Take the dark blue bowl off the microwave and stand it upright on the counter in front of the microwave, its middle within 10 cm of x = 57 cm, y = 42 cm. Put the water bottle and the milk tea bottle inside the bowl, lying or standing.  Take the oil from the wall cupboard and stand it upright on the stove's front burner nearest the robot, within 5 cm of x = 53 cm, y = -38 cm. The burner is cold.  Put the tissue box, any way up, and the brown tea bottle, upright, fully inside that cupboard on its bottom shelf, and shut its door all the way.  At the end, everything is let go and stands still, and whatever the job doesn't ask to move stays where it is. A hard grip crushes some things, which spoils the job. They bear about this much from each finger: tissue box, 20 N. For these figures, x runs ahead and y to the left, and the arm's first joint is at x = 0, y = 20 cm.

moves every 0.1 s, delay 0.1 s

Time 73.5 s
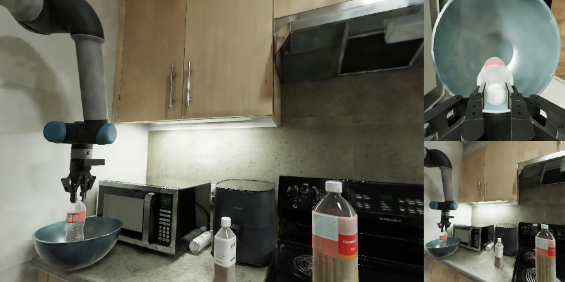C495 R369549457500600500464500407026

hold
hold
R500508500
R500515500
R500520500
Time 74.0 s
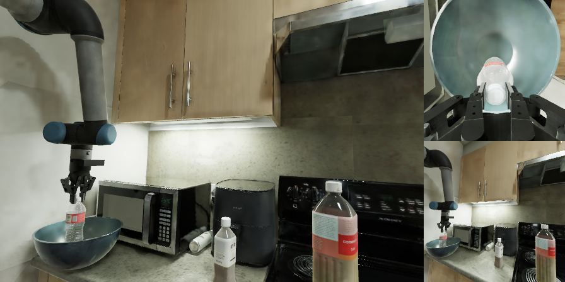C495 R368550456500600500464500407026

R499518500
R499511500
R500504500
hold
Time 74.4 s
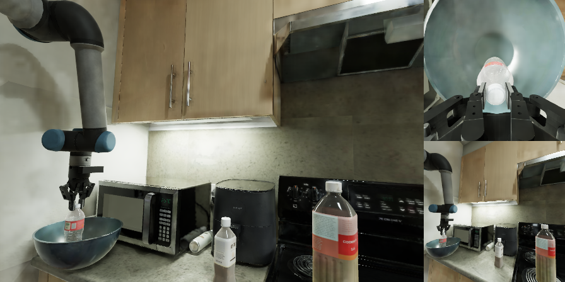C495 R368556456500600500464500407026

hold
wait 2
R500499501500500500525
R500499501500500500525
R500499501500500500525
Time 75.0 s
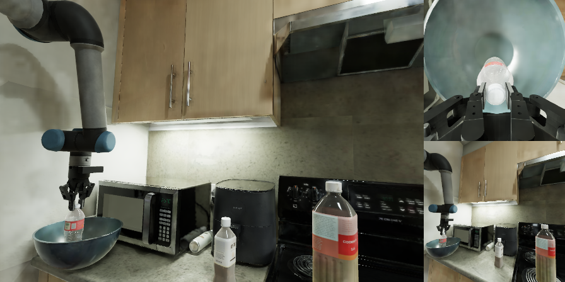C495 R368556456500600500464500407030

R501499501500500500517
R500486501500500500506
R500473501
R500467502
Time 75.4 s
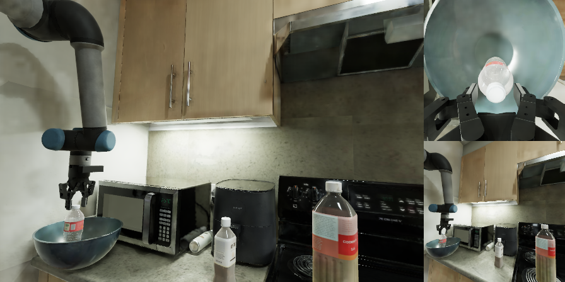C495 R368554456500600500464500407051

R500470502
R500482501
R500491500
R500498501
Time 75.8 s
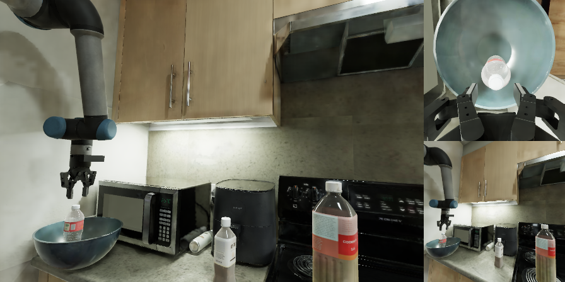C495 R368545456500600500464500407051

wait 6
R512499496
R524499492
R545498485
R557498482
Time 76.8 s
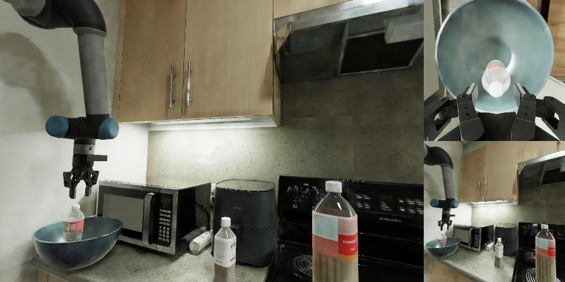C495 R374544454500600500464500407051

R569498479
R572498478
R574497477
R574497477
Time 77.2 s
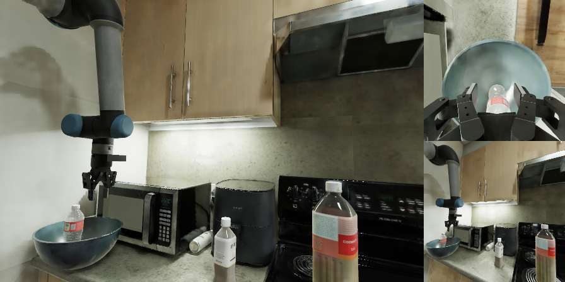C495 R401544445500600500464500407051

R574497477
R574498477
R573498477
R574498477
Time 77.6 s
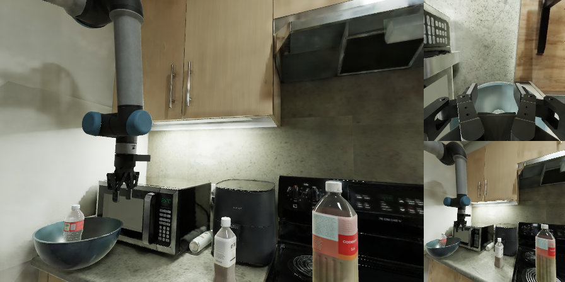C495 R427543437500600500464500407051

R574497476
R574497476
R573498476
R574498477
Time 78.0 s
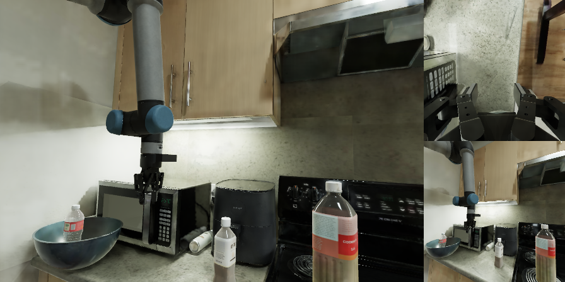C495 R454542428500600500464500407051

R575498477
R574498476
R574498477
R574499478
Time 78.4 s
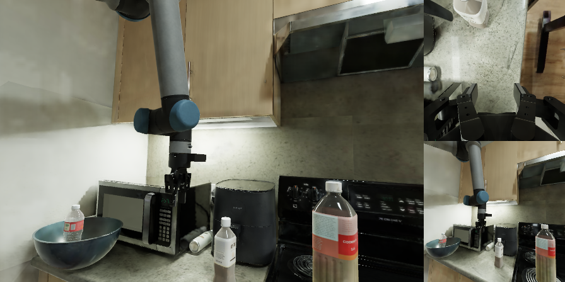C495 R480541420500600500464500407051

R574500487
R573502495
R561505506
R549509511
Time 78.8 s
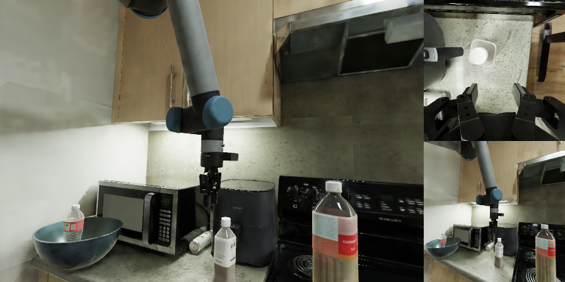C495 R507540418500600500464500407051

R527516509
R514522504
R502518498
R500511498
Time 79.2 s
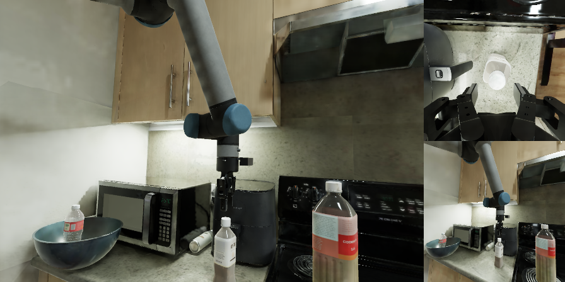C495 R515544421500600500464500407051

R498505497
R498505498
R498505498
R498505498
R499503498
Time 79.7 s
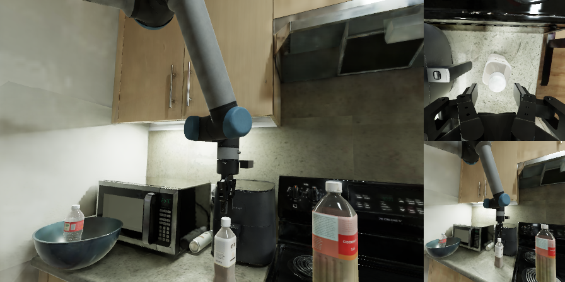C495 R514545421500600500464500407051

R500502499
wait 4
R500511499
R500521499
R501527499
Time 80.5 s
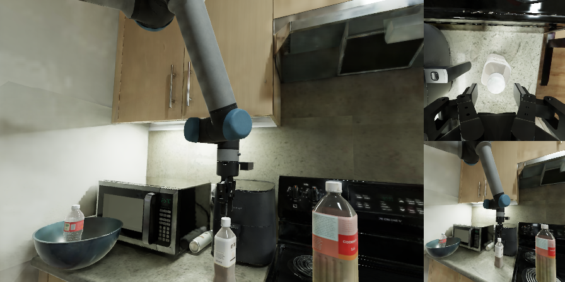C495 R514549420500600500464500407051

R502524499
R502515500
R501506500
hold
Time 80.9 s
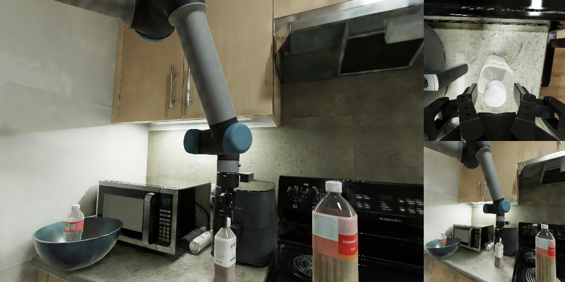C495 R515555420500600500464500407051

hold
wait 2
R501499501500500499460
R501499501500500499460
R501499501500500500460
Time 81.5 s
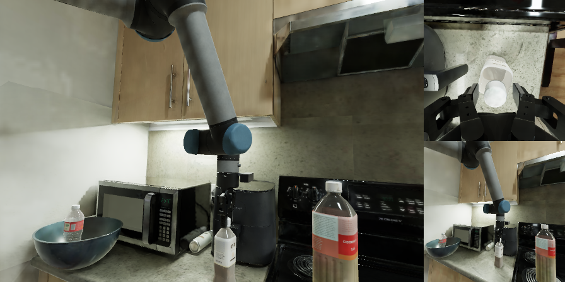C495 R515555420500600500464500407041

R499500501500500500466
R498489498500500500471
R497477495500500500471
R493458491500500500472
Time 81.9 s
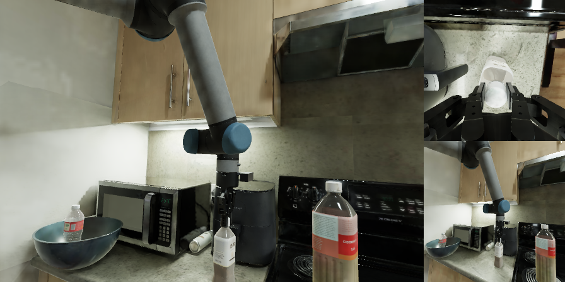C495 R514552419500600500464500407029

R491446490
R485435488
R482432488
R469439493
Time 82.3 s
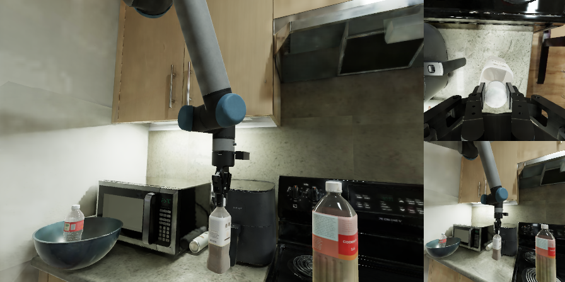C495 R508532415500600500463499407029

R459447499
R444464509
R438474515
R433487521
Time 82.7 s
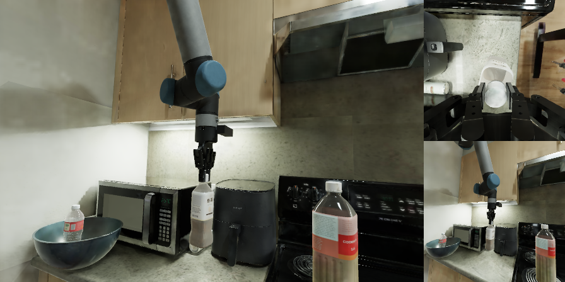C495 R489519416500600500463499407029

R433491523
R432495524
R432496524
R432496524
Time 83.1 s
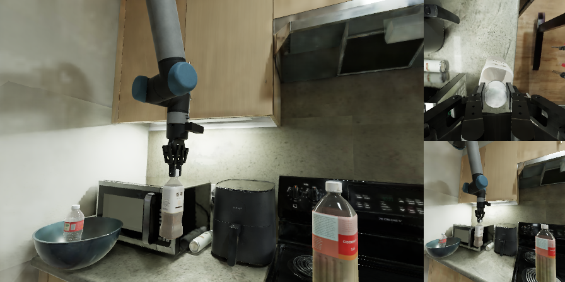C495 R464517423500600500463499407029

R432496524
R432496524
R432496523
R432496523
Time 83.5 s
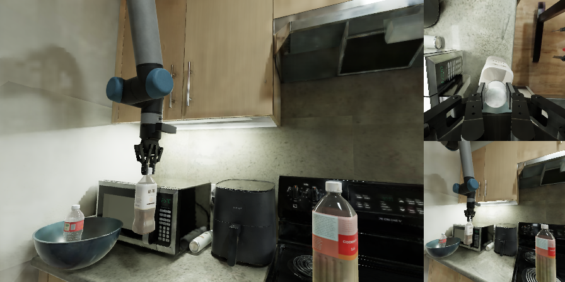C495 R439517431500600499463499407029

R431496523
R431497524
R431498524
R435510524
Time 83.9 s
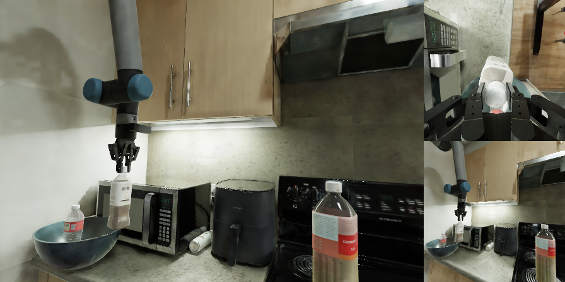C495 R414516439500600500463500407029

R437523522
R448542518
R457553515
R471557511
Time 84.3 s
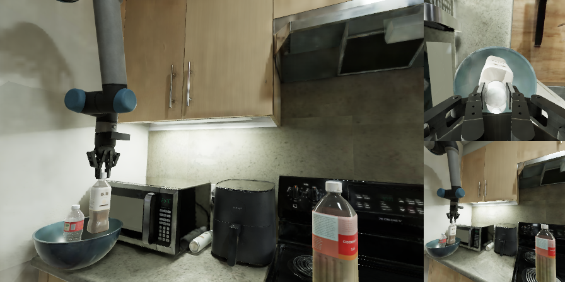C495 R395529446500600500463500407029

R477554509
R485540506
R488530504
R494513502
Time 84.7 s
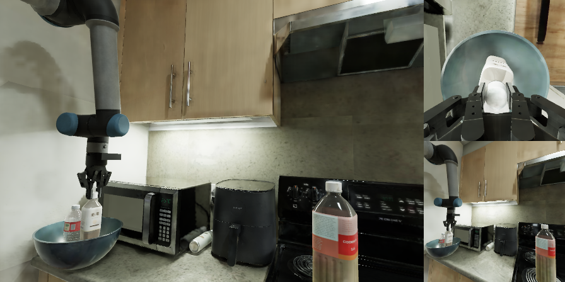C495 R388545449500600500463500407029

R497506501
hold
hold
R498508502
R497515502
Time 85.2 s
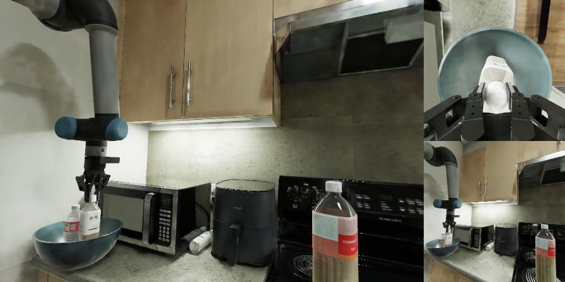C495 R387546449500600500463500407029

R496520502
R496519501
R497512501
R499505500
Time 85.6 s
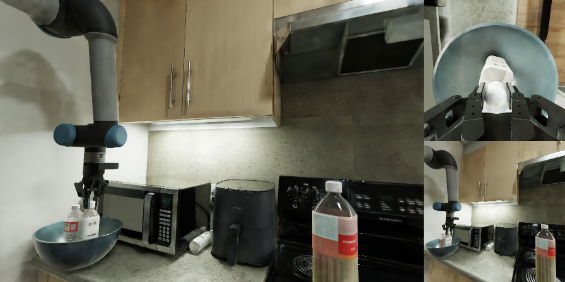C495 R386553450500600500463500407029

hold
hold
hold
R500500501500500500523
R500500501500500500523
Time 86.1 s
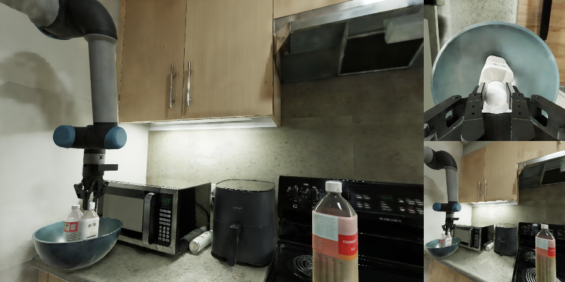C495 R386553449500600500463500407029

R500500500500500500523
R500500499500500500514
R500489500
R500477500
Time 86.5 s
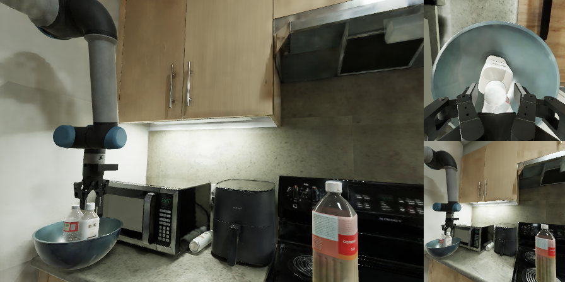C495 R386553450500600500463500407051

R500459494
R501449488
R502446479
R504449475
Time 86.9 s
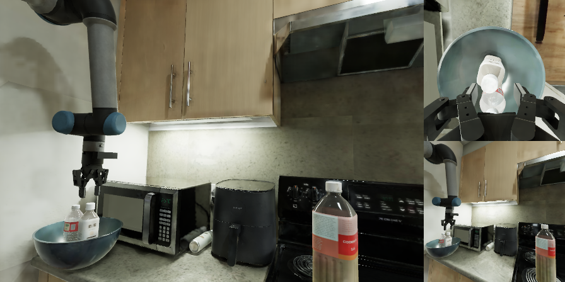C495 R386537445500600499464500407051

R504462478
R504471485
R503486494
R503492499
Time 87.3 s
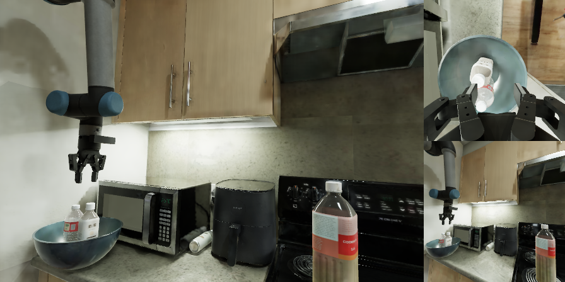C495 R387526438500600499464500407051

R502497502
R502498502
R502498502
R502498502
R502498501
hold
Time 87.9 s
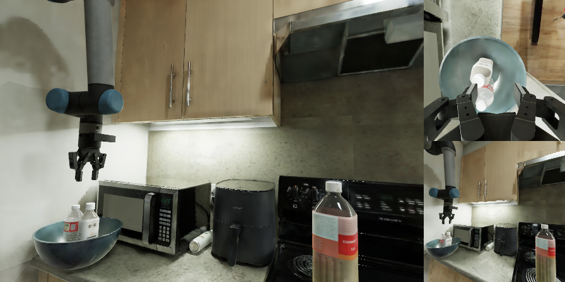C495 R387526438500600500463500407051

hold
hold
hold
hold
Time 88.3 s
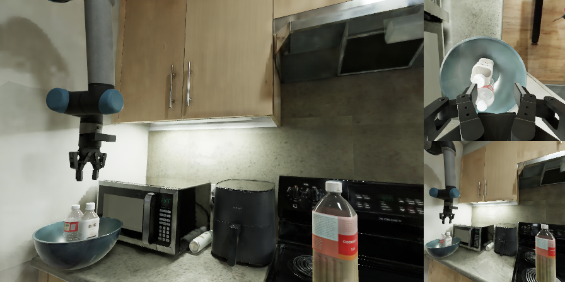C495 R387526439500600500463500407051

hold
hold
hold
hold
